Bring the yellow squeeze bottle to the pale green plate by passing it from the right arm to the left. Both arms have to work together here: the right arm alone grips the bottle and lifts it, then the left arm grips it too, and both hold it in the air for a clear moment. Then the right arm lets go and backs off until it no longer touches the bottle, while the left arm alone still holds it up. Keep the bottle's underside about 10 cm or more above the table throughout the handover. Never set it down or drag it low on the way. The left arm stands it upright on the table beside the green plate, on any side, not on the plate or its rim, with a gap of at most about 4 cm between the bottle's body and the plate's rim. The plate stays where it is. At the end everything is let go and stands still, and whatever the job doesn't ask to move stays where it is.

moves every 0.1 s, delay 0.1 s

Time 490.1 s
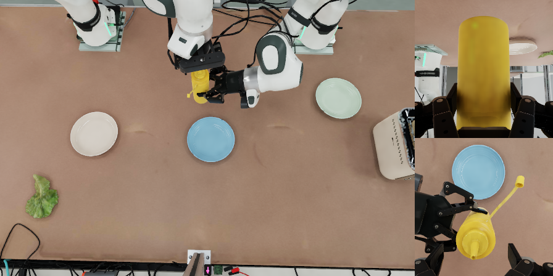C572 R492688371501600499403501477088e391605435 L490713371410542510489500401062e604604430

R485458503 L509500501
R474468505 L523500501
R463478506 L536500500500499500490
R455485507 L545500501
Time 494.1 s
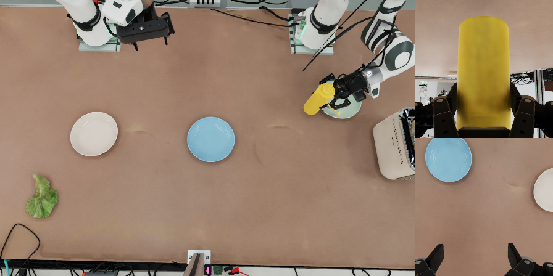C572 R457669380500600500403500477088e373594466 L606736367416544468536501407062e636599435

L506522494
L505517495
L505516496
L505515496
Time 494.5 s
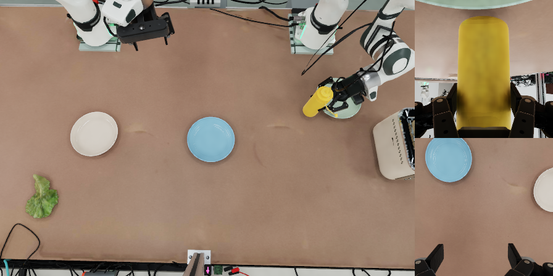C572 R457669380500600500403500477088e373594466 L607741367416544469536501407062e637602430

L505515496
L504515496
L504516496
L504516496
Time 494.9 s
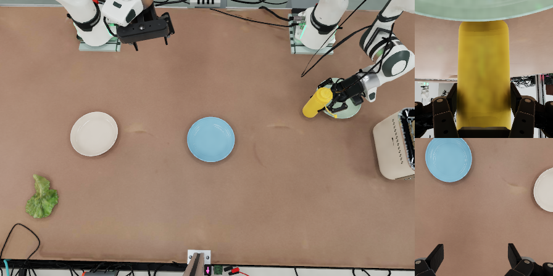C572 R457669380500600500403500477088e373594466 L608743367416544469536501407062e638603427

L504514496
L504512495
L503509495
L503507495
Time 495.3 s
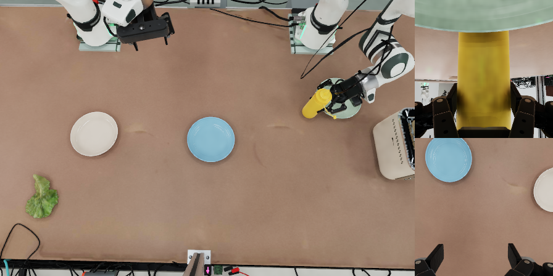C572 R457669380500600500403500477088e373594466 L608746368416544469536501407062e639604425

L502507496
L502506496
L502507497
L502506498
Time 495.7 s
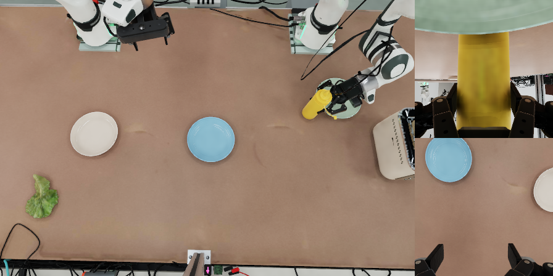C572 R457669380500600500403500477088e373594466 L608746367416543468536500407062e639605424

L502504499
L501503500
L501503500
L501503500
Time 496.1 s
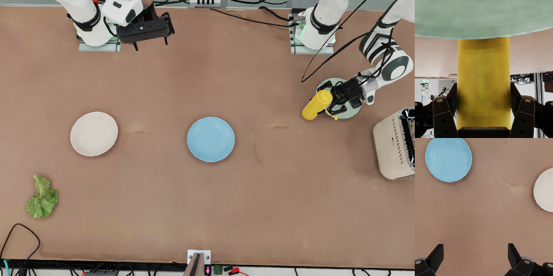C572 R457669380500600500403500477088e373594466 L608747366415541467536500407062e640606422

L501503500
L501503500501500499527
L502503501501500499527
L502503501501500499527
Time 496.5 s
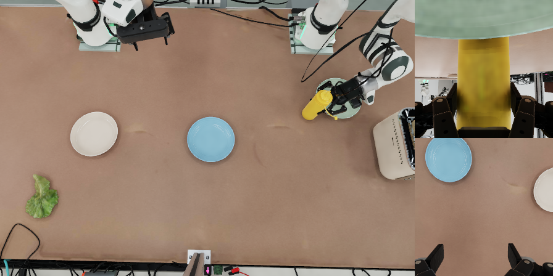C572 R457669380500600500403500477088e373594466 L608747366415541467536500407065e640607422

L501502501501500499521
L499499501500500500507
L498497501
L501495502
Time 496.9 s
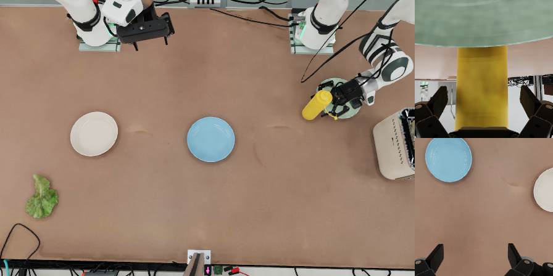C572 R457669380500600500403500477088e373594466 L609748366416543467536500407088e641607421

L505494504
L515492507
L524489511
L533485516
L538479518
L537470518
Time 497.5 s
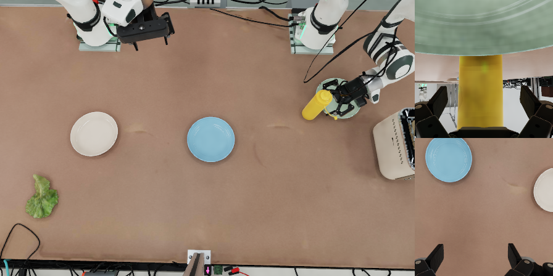C572 R457669380500600500403500477088e373594466 L616749368417544467537500407088e642607422

L535463517
L527458515
L521456513
L513459511
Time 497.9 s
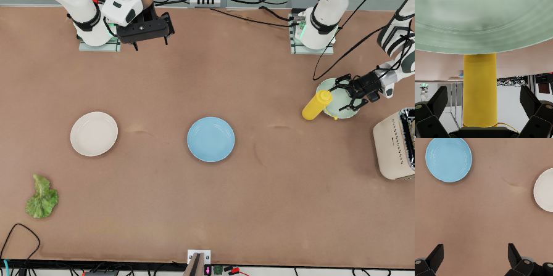C572 R457669380500600500403500477088e373594466 L628744372416544466537499407088e645605427

L508463511
L503471511
L499478511
L496483511501501502500
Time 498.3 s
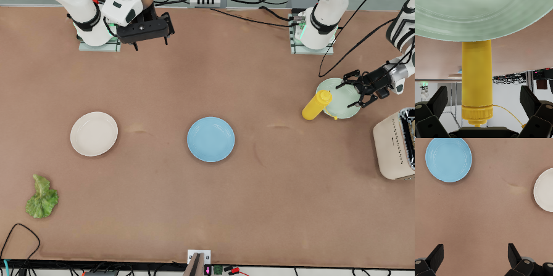C572 R457669380500600500403500477088e373594466 L632738372417544466537498407088e645602432

L494485512502501503500
L494485512502501503500
L495485512502501503500
L496486509
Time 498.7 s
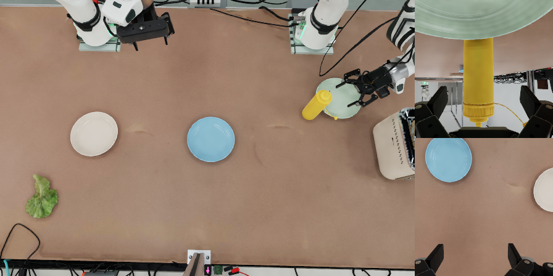C572 R457669380500600500403500477088e373594466 L631737373416543467536500407088e645602433

L498489506
L499492503
L500497501
hold
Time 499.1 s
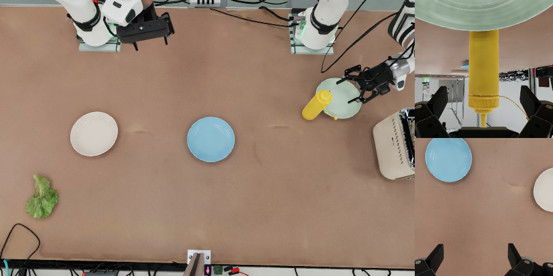C572 R457669380500600500403500477088e373594466 L631733375415542467536500407088e644600437

L501503499
L501504499
L501504499
L501504499
L501504499
L501504499
L501504499
L501504499
L501504499
L501504499
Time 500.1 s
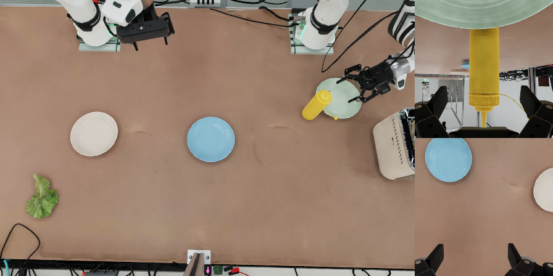C572 R457669380500600500403500477088e373594466 L630733375415542467536501407088e644600437

L501503498
L501502498
L501501498
hold
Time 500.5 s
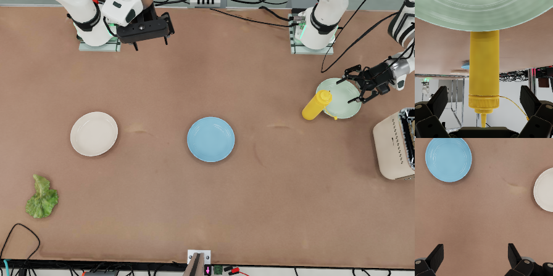C572 R457669380500600500403500477088e373594466 L631734375415542467536501407088e644600436

hold
L498499500
L498499500
L498499500
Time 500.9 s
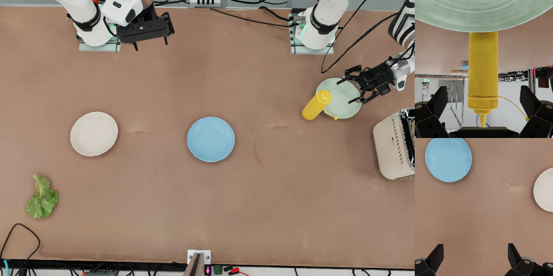C572 R457669380500600500403500477088e373594466 L631734375415542467536501407088e645600436

L498499500
L498499500
hold
hold
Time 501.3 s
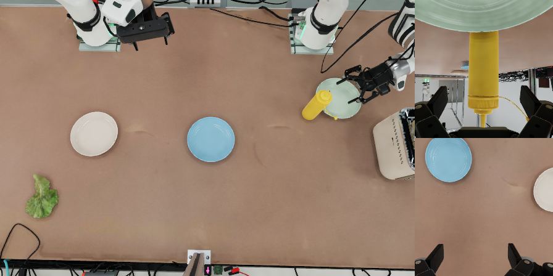C572 R457669380500600500403500477088e373594466 L631734375415542468536501407088e644600436

hold
hold
hold
hold
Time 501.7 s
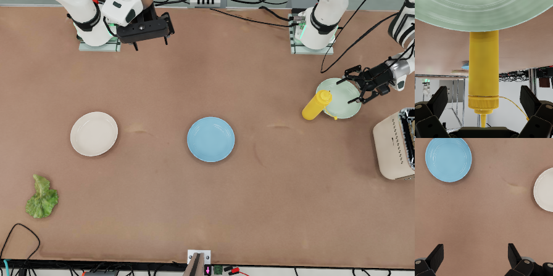C572 R457669380500600500403500477088e373594466 L631734375415542468536501407088e644600436

hold
hold
hold
hold
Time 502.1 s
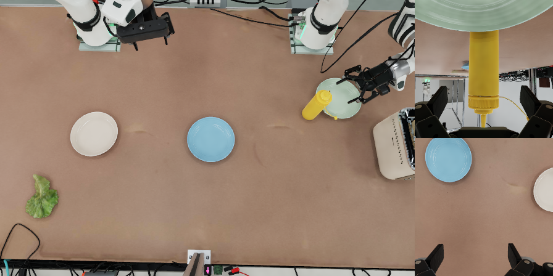C572 R457669380500600500403500477088e373594466 L631734375415542468536501407088e644600436

done
